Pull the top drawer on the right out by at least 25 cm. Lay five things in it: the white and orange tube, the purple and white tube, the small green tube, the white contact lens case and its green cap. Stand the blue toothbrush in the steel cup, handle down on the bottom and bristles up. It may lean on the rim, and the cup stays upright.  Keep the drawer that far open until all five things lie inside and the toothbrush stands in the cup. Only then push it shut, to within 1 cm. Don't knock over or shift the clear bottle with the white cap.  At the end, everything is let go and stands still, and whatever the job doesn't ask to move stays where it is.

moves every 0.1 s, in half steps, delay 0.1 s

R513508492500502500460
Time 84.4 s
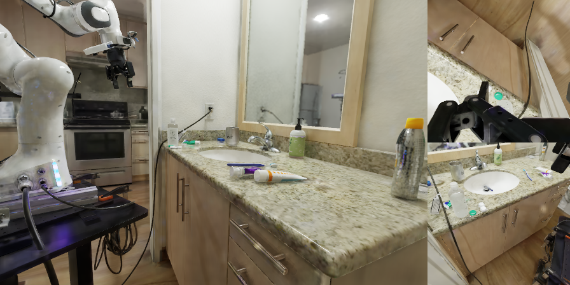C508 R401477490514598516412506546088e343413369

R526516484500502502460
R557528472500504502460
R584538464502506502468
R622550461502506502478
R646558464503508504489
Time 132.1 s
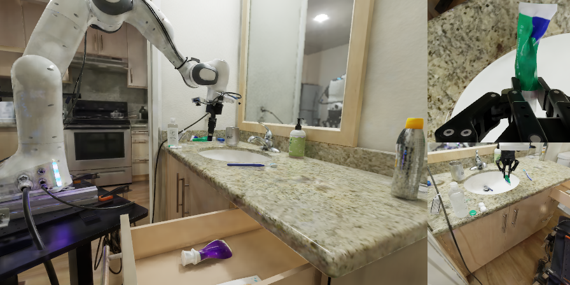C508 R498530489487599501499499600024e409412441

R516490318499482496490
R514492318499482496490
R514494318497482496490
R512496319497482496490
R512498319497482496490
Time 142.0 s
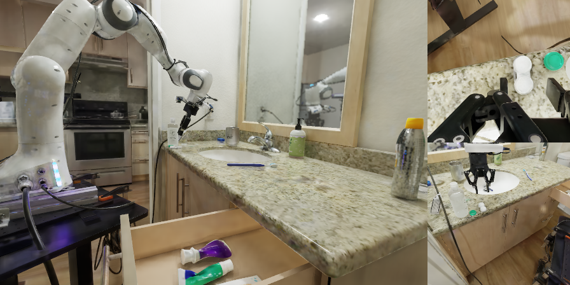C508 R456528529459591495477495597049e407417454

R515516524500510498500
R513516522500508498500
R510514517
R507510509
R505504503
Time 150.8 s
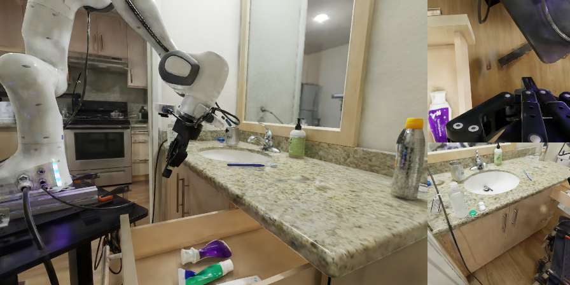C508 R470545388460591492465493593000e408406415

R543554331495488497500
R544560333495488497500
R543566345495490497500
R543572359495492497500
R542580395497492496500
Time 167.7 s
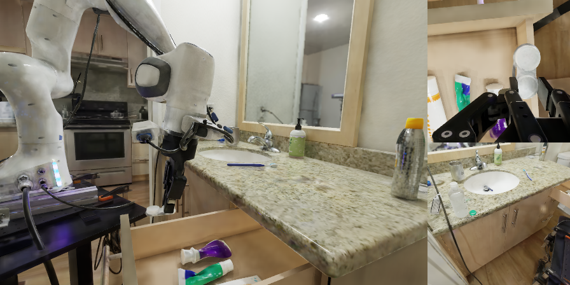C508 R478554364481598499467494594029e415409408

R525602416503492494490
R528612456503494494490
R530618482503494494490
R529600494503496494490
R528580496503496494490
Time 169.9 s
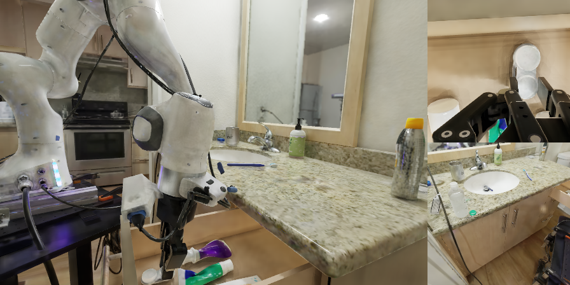C508 R480580347484599500463493593029e433428398

R500498500498500500513
R500498500498500500513
R498498500500500500506
hold
hold
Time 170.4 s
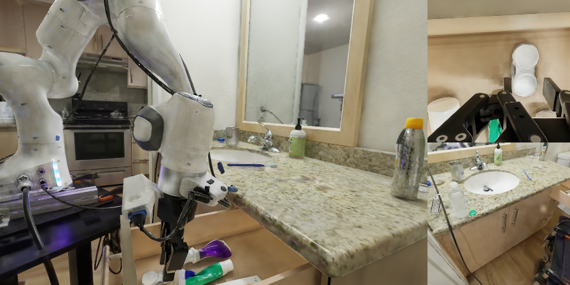C508 R480580347484599500463494593042e432428398

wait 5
R500482502
R501466504500502500500
R508434517500504500500
R514404530500506500500
R525386561500510500500
R532376586500512502500
R541376609500512502500
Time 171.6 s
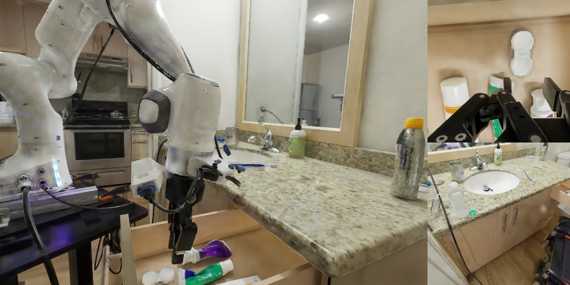C508 R486569350486599499465496593042e429423402

R547378623500514502500
R552382626500514502500
R553386624499516504500
R561390619497516505500
R568394616497516505500
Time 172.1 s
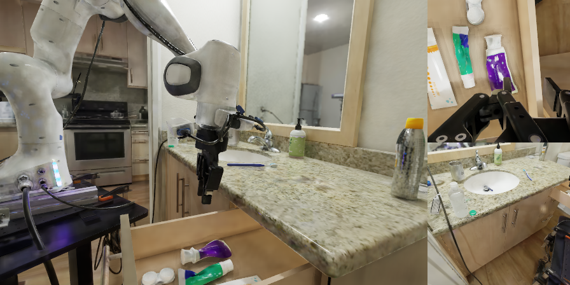C508 R499549373489599502471495596042e420413411

R576402615495516505493
R582408614495518505493
R588418615493518505500
R592424615493518505500
R599436616493518505500
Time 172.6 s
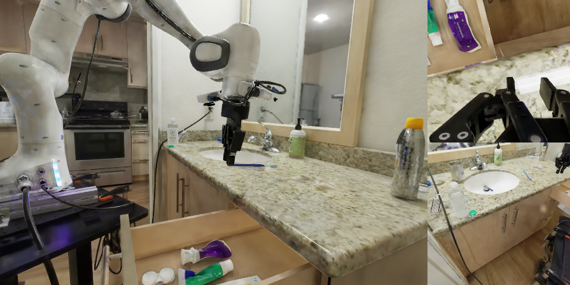C508 R515532398491600504480495598035e417411418

R606448613491518505500
R614464614491518505500
R621474617491520505500
R621486615491520505500
R620494613493520505500
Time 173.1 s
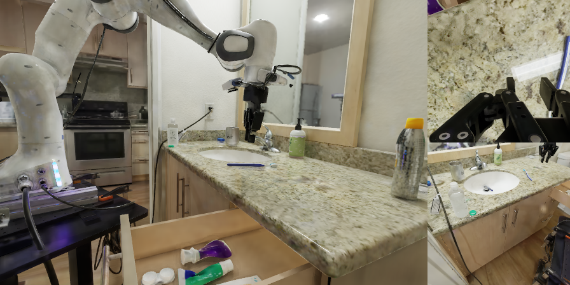C508 R533521422492600502489497599035e424418425

R608506596495518505500
R598516580494516503500
R574540554494516503500
R556560539496514503500
R533562522497512505500
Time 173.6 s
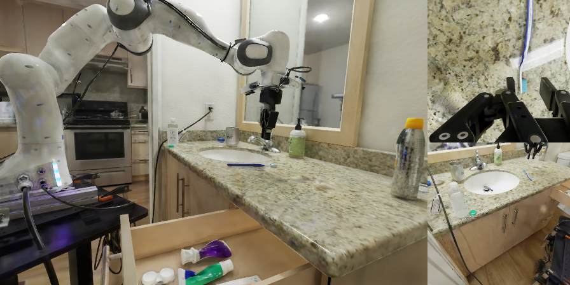C508 R550522439493600500496499600035e435433431

R519558509499512504500
R512534502499510504500
R510516499500508502500
R510502499500508502500
R508498499502506502500
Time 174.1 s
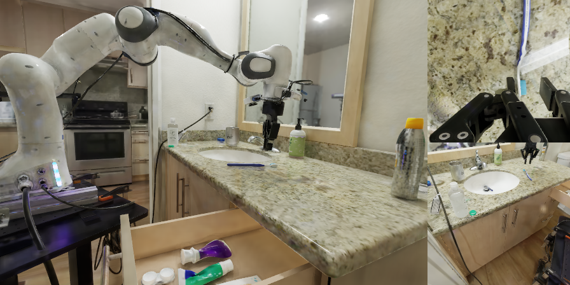C508 R552530441492600499499501600035e439441432

R506500499502506502500
R504502499500506502500
R502504498500506502500
hold
hold
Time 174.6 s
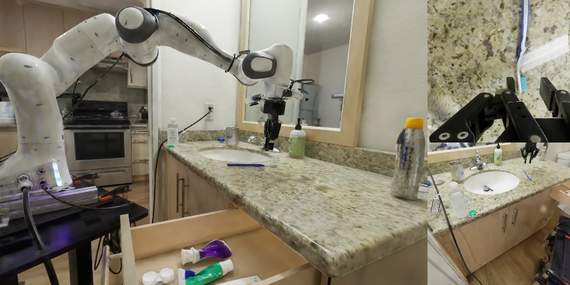C508 R553530441492600500501500600035e440441431

hold
hold
hold
hold
hold
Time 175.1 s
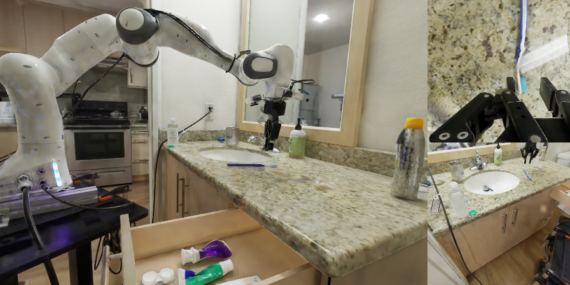C508 R553530441492600500502500600035e440442431

hold
R498514498
R495528497
R494550497
R494568497498502500500
R495572497
R497568496
R500554498
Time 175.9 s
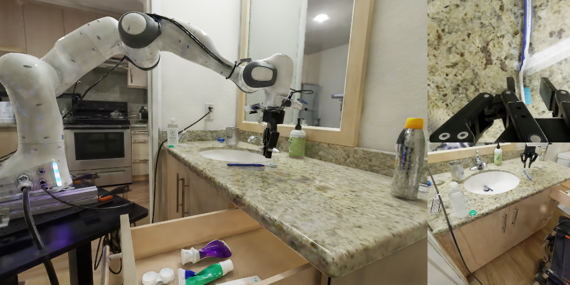C508 R552539441489599499502501600035e442445431

R500542498
R502526500
R502514500
R502506500
R502504500
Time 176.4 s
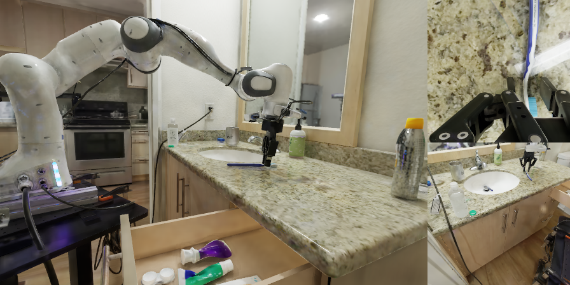C508 R551545441489599499502501600035e442447432

hold
hold
R500502500501500496465
R496500501502500498465
R494496501502500500469
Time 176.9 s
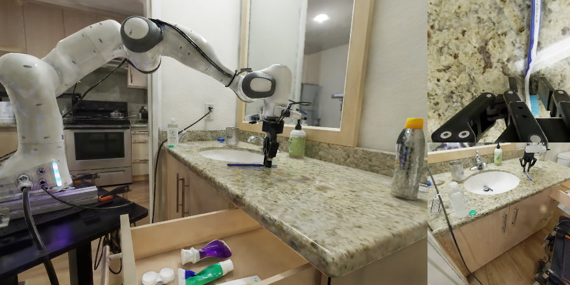C508 R552546441491600499503501600026e442447432

R492492503502500500479
R494494501502500500489
R496496503502500500492
R498498502500500502492
R500500502500498500492
